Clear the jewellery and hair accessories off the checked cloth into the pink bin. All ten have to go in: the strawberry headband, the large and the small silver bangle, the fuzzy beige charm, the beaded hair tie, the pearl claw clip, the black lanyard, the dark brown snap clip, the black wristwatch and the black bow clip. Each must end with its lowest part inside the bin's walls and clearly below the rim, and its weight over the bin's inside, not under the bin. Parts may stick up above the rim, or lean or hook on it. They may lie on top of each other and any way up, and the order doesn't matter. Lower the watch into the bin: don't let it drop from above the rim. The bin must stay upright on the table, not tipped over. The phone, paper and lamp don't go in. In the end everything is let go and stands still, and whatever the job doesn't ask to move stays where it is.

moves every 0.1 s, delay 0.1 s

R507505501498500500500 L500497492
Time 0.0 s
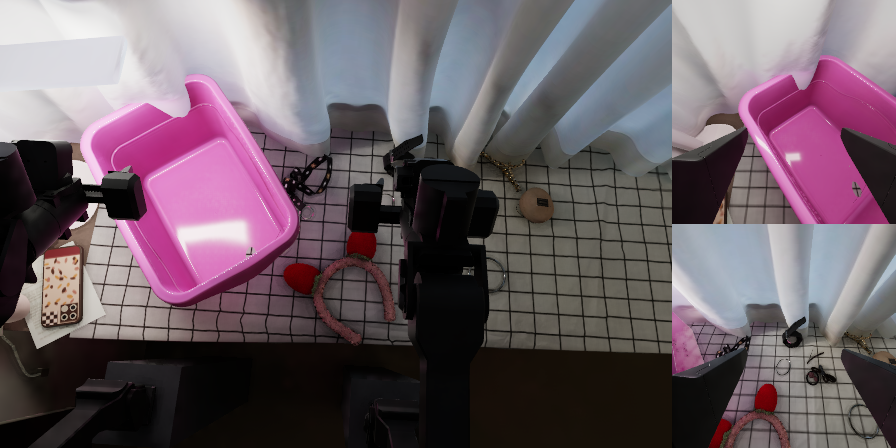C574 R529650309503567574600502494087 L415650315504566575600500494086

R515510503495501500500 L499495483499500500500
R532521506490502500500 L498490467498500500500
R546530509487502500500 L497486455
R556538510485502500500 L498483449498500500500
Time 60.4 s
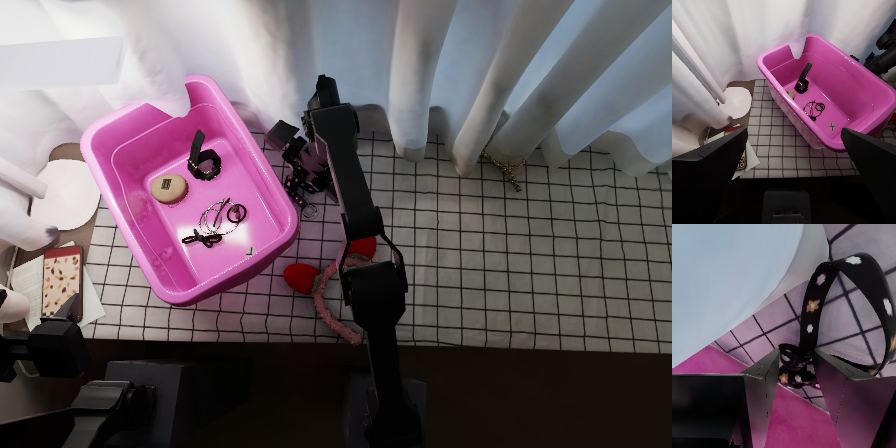C574 R483707337461592507573535442026 L413634267504568573600500494086

R517434497511497503490
R515429494513496502490
R513428492514496501490
R502431485514495501490
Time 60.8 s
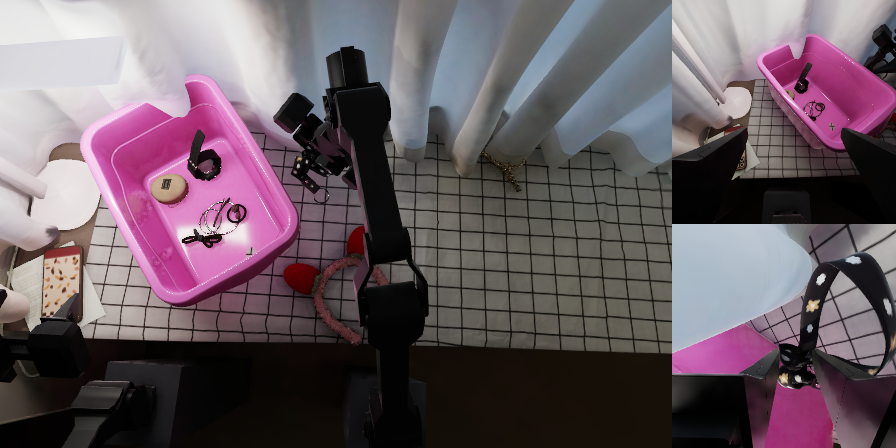C574 R489682337457589518574546450026 L413634267504568573600500494086

R493433479513494501490
R473447471510494500490
R459460466506494500490
R446483464500493499490
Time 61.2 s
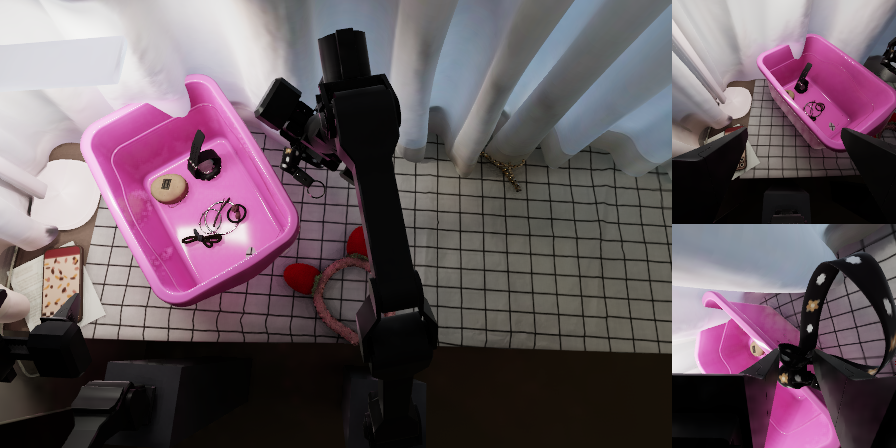C574 R483658328455585528577553464026 L413634267504568573600500494086

R441497465497493498490
R439513468495493496490
R440522471493493496490
R447536478492493494490
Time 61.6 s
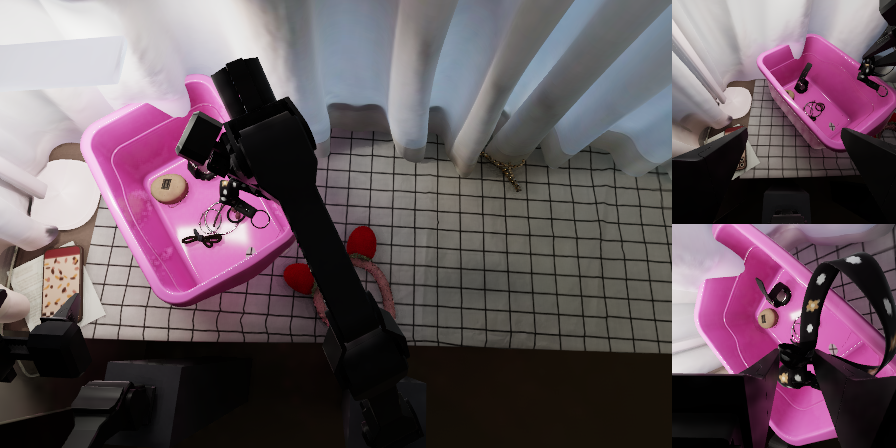C574 R460659315456588519583548470026 L413634267504568573600500494086

R452545483491493493490
R463555489492494490490
R472561493493495488490
R486562494495493490490
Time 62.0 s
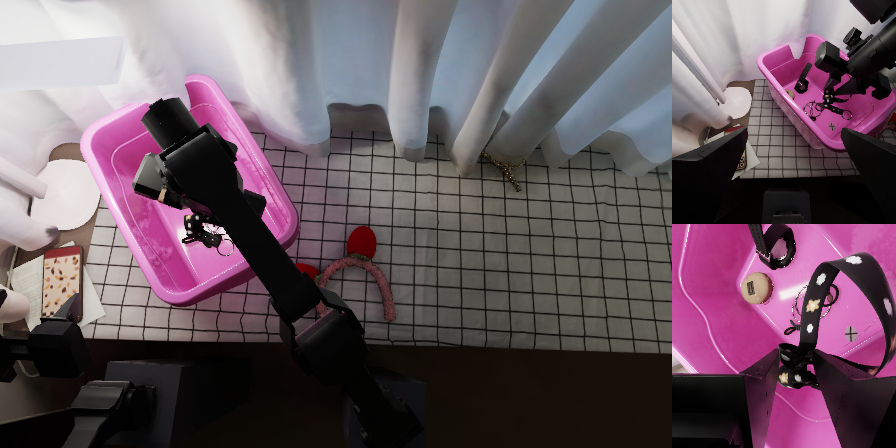C574 R444676308464593506589536472026 L413634267504568573600500494086

R497561494496492493490
R502550495499490497490
R503540496502490498490
R502525497503492499521
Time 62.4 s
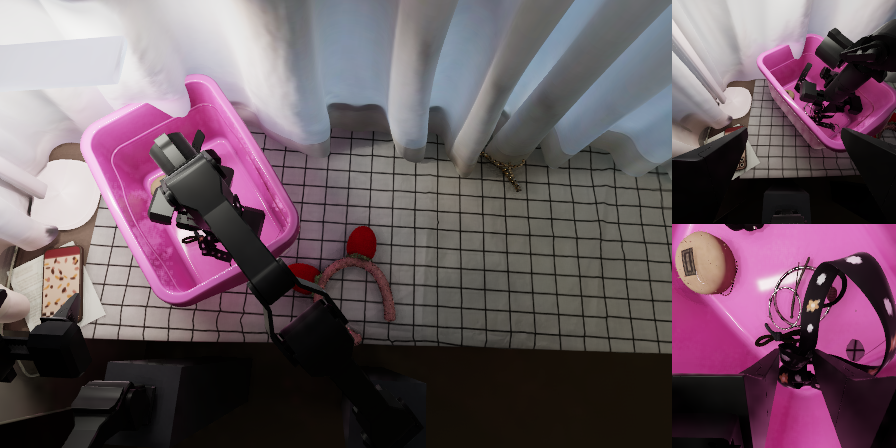C574 R442702305476597497596523482026 L413634267504568573600500494086

R501514498503495500521
R500505499502498500520
hold
R499497500
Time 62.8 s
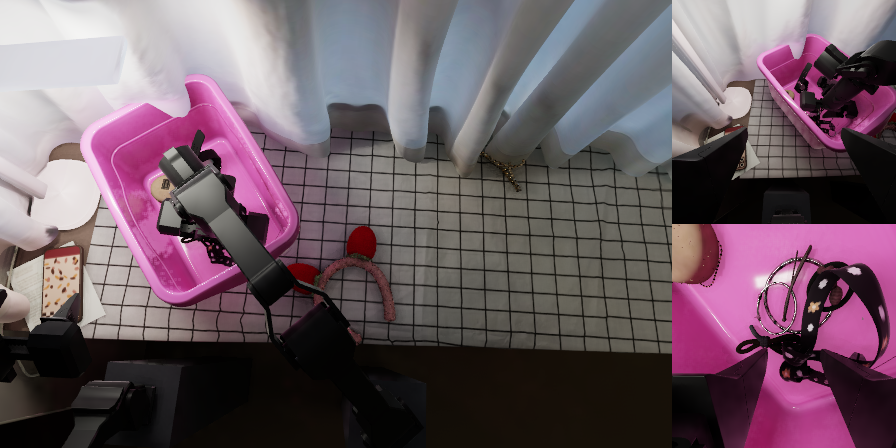C574 R443708304476597498597523488047 L413634267504568573600500494086

R499497501
R499497501
R499498501
hold
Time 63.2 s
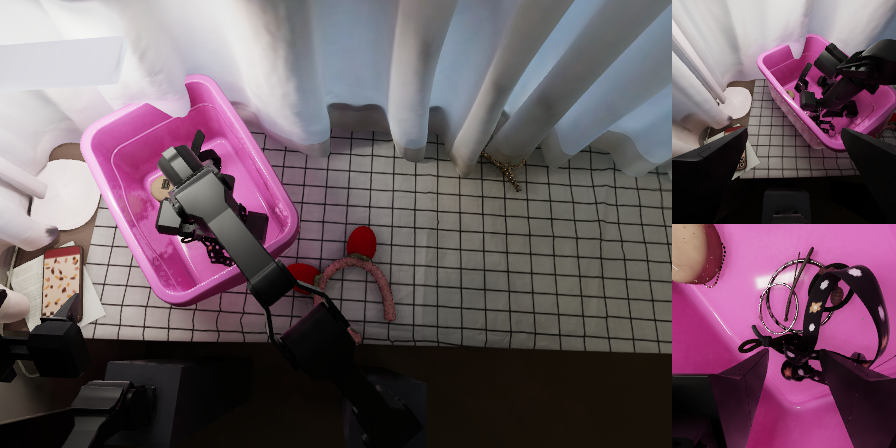C574 R443708304476597498596524488046 L413634267504568573600500494086

hold
R499493502499503500500
R500485505498507499500
R501465509502512496500
R503449512505516494500
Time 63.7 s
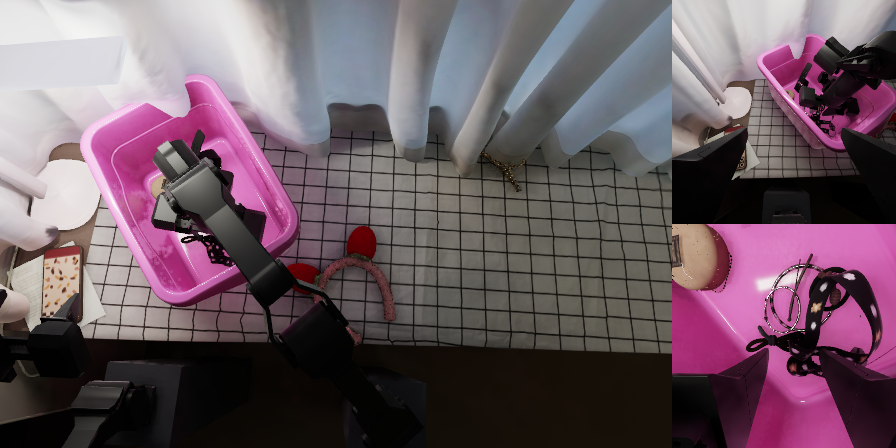C574 R442703306477597499596522483046 L413634267504568573600500494086

R516438511511511496500
R528436508513505498500
R542442508513497498507
R551448506510493498507
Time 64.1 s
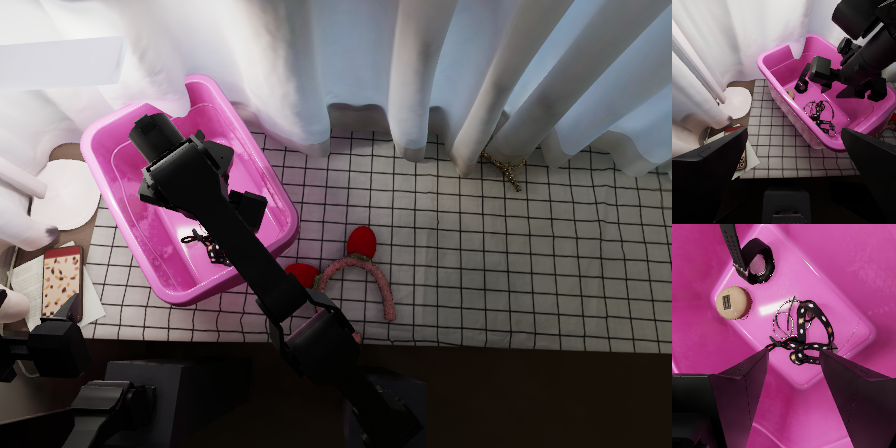C574 R449679310483597516594521474047 L413634267504568573600500494086

R560460508509490496511
R564468510508489494506
R569485513506488492512
R571497516504487491507
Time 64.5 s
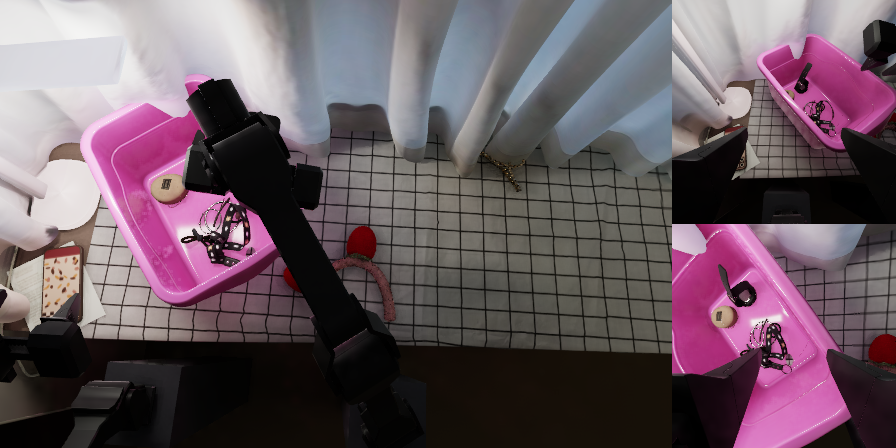C574 R473663314485596525598518490061 L413634267504568573600500494086

R572509518503487490512
R571513519503488491506
R571517518502488492505
R570519518502488492500
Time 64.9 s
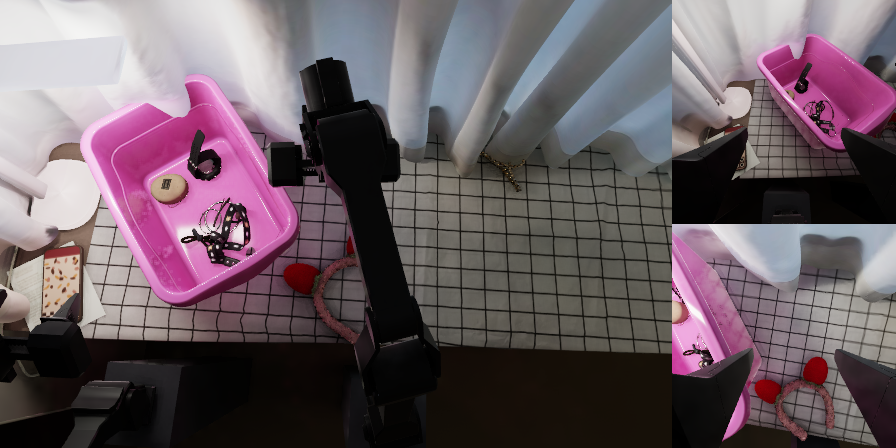C574 R502666321491596526599507508074 L413634267504568573600500494086

R569520518503488491500
R569522518503488491500
R568523518503488491500
R568523518503488492500
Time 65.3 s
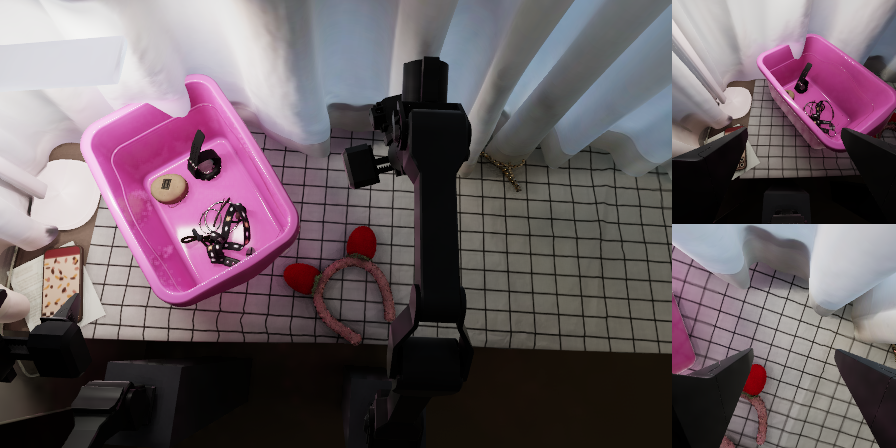C574 R527673328495596529597498523074 L413634267504568573600500494086

R568524518504488492500
R568524517505488492500
R569524517505488491500
R569524517506488491500
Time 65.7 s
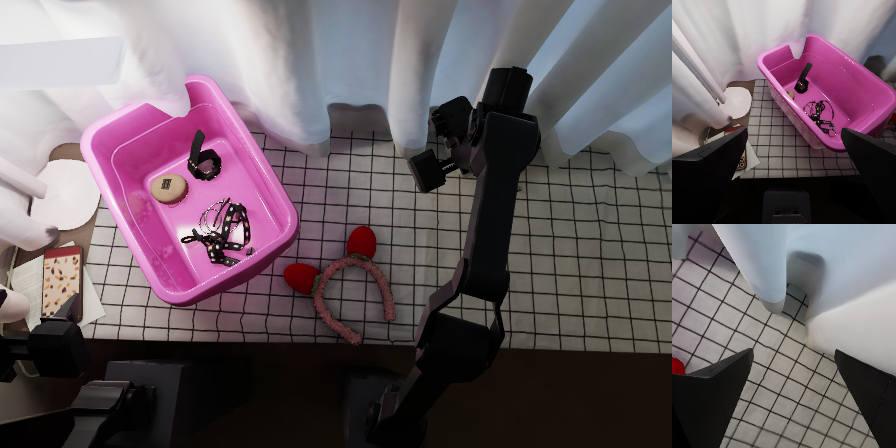C574 R558684335500594534590485541074 L413634267504568573600500494086

R568524517507487491500
R568524517507487490500
R559520515507489491500
R551518512507491492500
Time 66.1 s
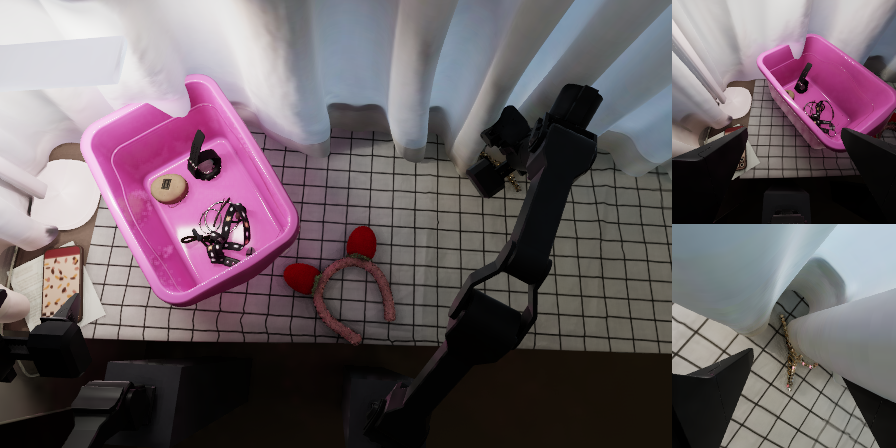C574 R582693341503590542581473552074 L413634267504568573600500494086

R534511509505494494500
R522508505503496496500
R508503503
R503502501
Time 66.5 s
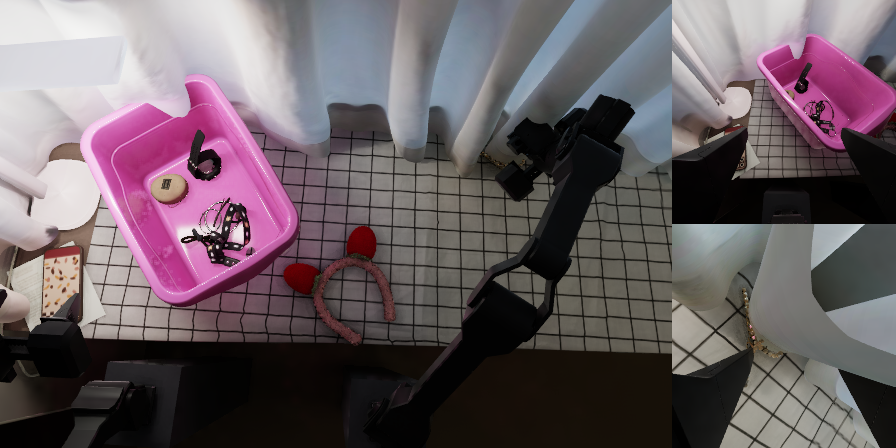C574 R598699345506587550573462557074 L413634267504568573600500494086

hold
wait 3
R493515497
R485531494
R488532497
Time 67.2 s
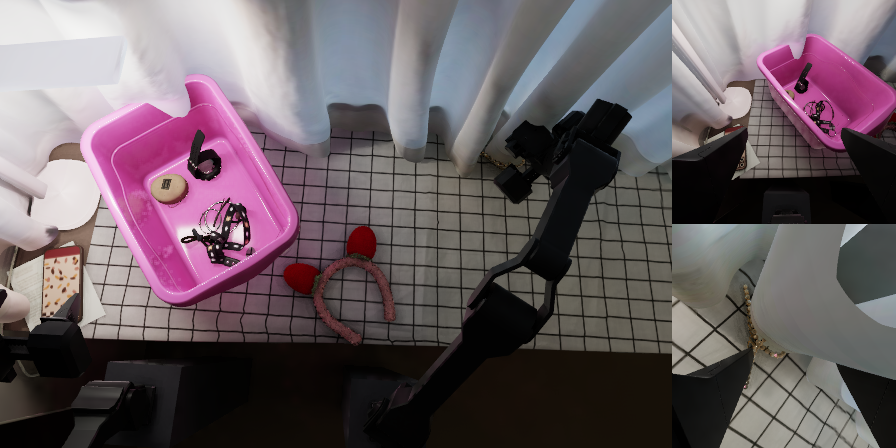C574 R596702344506586550572462558074 L413634267504568573600500494086

R495524502
R500514503
R500512502
R501508500500501501486
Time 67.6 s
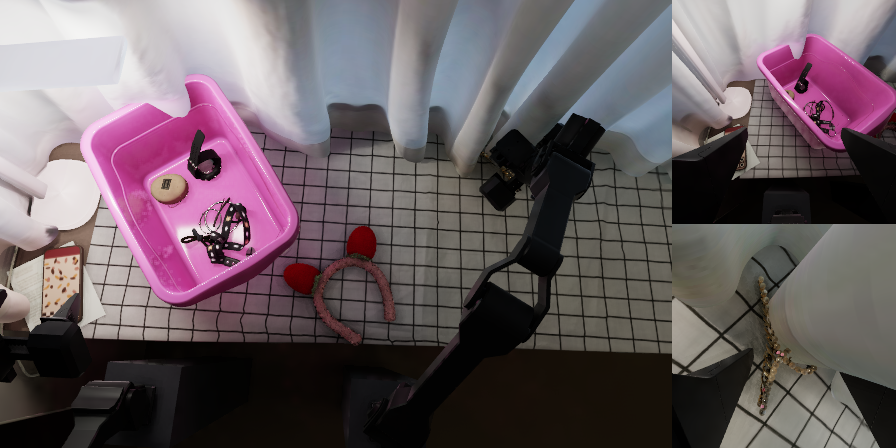C574 R594711344506586550572462558074 L413634267504568573600500494086

R501505500500501501486
R500504500499500500482
R500503500500500500491
R500502500500500500460
